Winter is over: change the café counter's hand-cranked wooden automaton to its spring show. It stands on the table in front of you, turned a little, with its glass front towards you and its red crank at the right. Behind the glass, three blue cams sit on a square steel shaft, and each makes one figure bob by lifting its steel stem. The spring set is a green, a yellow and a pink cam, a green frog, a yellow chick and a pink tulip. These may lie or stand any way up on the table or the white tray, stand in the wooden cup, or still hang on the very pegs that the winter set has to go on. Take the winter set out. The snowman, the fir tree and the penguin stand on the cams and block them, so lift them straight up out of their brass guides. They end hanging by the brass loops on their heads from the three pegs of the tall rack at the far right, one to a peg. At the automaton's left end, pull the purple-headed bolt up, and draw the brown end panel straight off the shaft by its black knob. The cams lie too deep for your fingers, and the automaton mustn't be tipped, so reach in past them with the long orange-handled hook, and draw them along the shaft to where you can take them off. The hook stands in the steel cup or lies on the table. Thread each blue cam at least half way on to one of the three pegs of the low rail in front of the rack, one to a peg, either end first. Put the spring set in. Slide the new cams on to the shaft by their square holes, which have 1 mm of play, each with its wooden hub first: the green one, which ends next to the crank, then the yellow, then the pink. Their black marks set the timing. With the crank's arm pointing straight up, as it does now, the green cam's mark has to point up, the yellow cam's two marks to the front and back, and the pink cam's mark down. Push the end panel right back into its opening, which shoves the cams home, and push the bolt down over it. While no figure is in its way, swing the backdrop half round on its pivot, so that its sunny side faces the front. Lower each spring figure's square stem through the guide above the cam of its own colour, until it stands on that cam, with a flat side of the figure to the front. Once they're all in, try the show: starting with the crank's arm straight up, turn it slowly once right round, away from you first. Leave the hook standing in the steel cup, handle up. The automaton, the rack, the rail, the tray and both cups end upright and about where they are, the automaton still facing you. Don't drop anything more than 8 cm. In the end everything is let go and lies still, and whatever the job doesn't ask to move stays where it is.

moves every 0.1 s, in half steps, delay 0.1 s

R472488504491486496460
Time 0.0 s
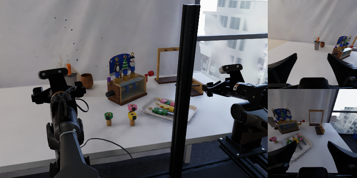C523 R580588470473527592596500528100 L431575432464510593593496536100

R442478509482472491460
R407466529478460488460
R383458548482456487476
R371468571490462489489
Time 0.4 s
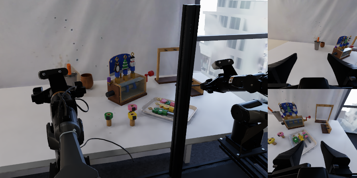C523 R570587471460540583590500543049 L431575432464510593593496536100

R370480586494470492500
R373490599501478496500
R376496603506482501500
R377502608513484507500
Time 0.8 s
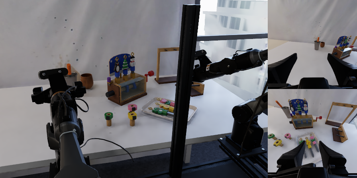C523 R549586484449548572581498558043 L431575432464510593593496536100

R377504608514486512500
R379506608519486515500
R380502611522486520500
R382504611527488525500
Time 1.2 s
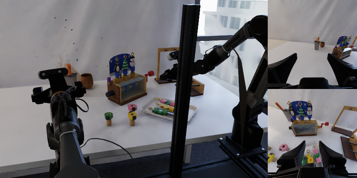C523 R530590502443543570577498564043 L431575432464510593593496536100

R384506612528488529500
R394504604532488530500
R405502594531488532500
R429498573526492527500
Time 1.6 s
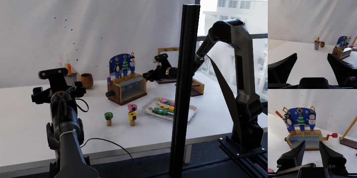C523 R511594519433524570573500569043 L431575432464510593593496536100

R447496557521494524500
R471492534515496514500
R487490518508498508500
R498490510505498503500
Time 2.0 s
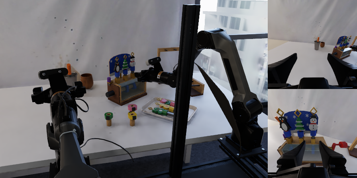C523 R502595528429510570570501571043 L431575432464510593593496536100

R501492506
R501492506
R501494506
R501494504
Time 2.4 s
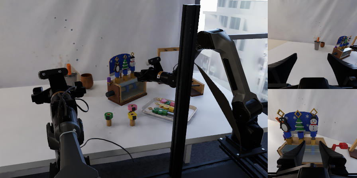C523 R502594528429509570570500572043 L431575432464510593593496536100

R501496504
hold
hold
hold
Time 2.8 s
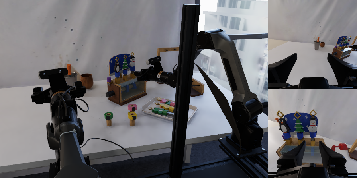C523 R502594529429508570570500572043 L431575432464510593593496536100

hold
R484496515
R468490531501498502500
R460492538
R459502533
R465508526
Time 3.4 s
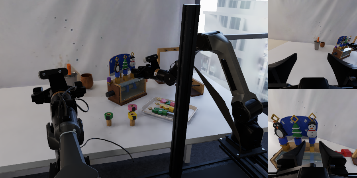C523 R497591534428505569570500572043 L431575432464510593593496536100

R468512521
R477510511
R485508501
R493508496
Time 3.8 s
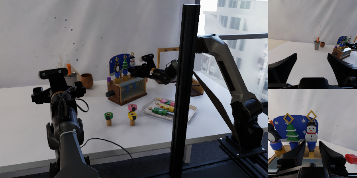C523 R493592538428505569570500572043 L431575432464510593593496536100

R493506494
R495506495499498498495
R495506495499498498495
R495506497499498498492
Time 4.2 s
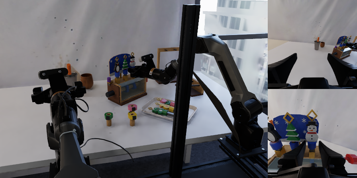C523 R493593538428506569569500572040 L431575432464510593593496536100

R497504497498500500492
R499502498500500500492
R500500500500500500492
R500500500500500500492
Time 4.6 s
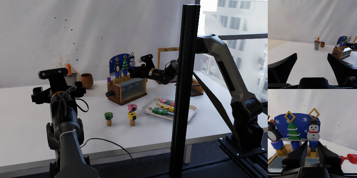C523 R492593537428507569569500573028 L431575432464510593593496536100

R500500500500500500492
R500500500500500500492
R500500500500500500495
R499500498500500500495
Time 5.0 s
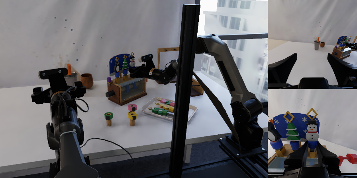C523 R493593538428507569569500572024 L431575432464510593593496536100

R498486500500500500506
R498472501
R500460502
R502446500
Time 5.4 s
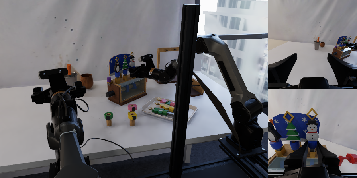C523 R493593538428508569569500572024 L431575432464510593593496536100

R500428500
R500414500505498503500
R500402500507498506500
R500398498507500506500
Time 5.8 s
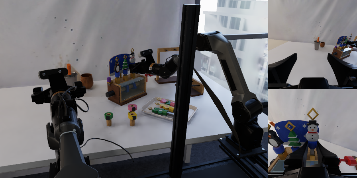C523 R493587538428511569569501572024 L431575432464510593593496536100

R502420499505500505500
R500444498505500503500
R500464500
R502474500
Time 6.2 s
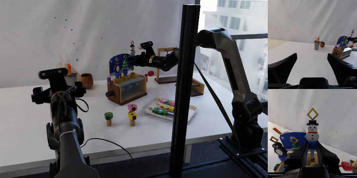C523 R492579538428509569569501572024 L431575432464510593593496536100

R502472500505500503500
R502472500505500503500
R502474500505500503500
R502480500
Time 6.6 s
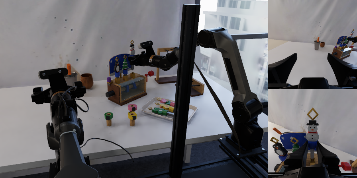C523 R492577538428509569569500572024 L431575432464510593593496536100

R502488500
R501496502
hold
hold
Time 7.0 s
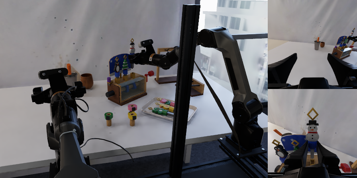C523 R492575538428508569569500572024 L431575432464510593593496536100

hold
hold
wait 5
R530510513498504500490
R559518529499510498490
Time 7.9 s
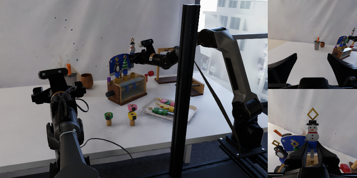C523 R493575538428507569569500572024 L431575432464510593593496536100

R596530546497518497490
R618536556496522499490
R628534558496524499490
R630532559498524500490
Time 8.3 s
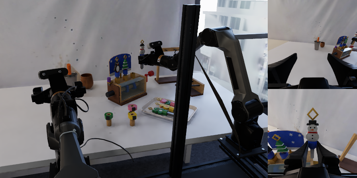C523 R508579547435508576576500565024 L431575432464510593593496536100

R628534558498524500490
R628536558496524499490
R628544558496524499490
R628550558494524499490
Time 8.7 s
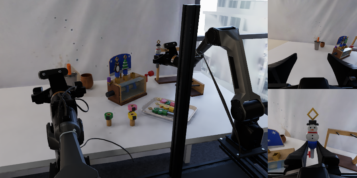C523 R530581558447507585585500553024 L431575432464510593593496536100

R628552556494524501490
R626550558496524501490
R625544559498524501490
R625538561500524502490
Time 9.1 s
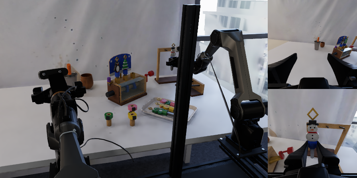C523 R553588568460508591592501540024 L431575432464510593593496536100

R614536557500522502490
R604534554500520500490
R561536554500512500490
R521538557500506502490
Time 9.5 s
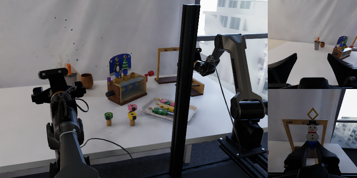C523 R572592579472507596596501528024 L431575432464510593593496536100

R495536546
R487536536
R487530519494500499490
R490524508494500499490
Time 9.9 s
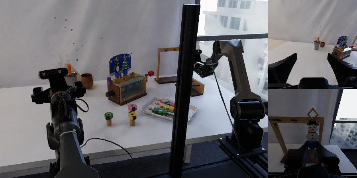C523 R574596586474505596596500526024 L431575432464510593593496536100

R491520502494500499490
R494518501494500501490
R494518499494500501490
R494518499494500501490
